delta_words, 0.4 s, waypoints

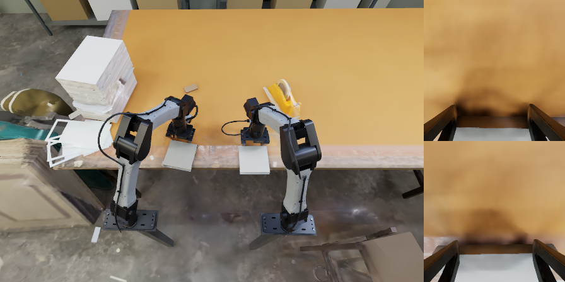R 181 927 511, 0 100 -1, 100 0 0, 76. L -151 936 540, -4 100 -4, 98 3 -20, 75. Camera 950, -1 87 49, 100 1 0

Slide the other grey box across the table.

R left 1 up 2 near 2 tipaway 0 close 1 L right 9 up 6 away 7 tipaway 2 tipright 2
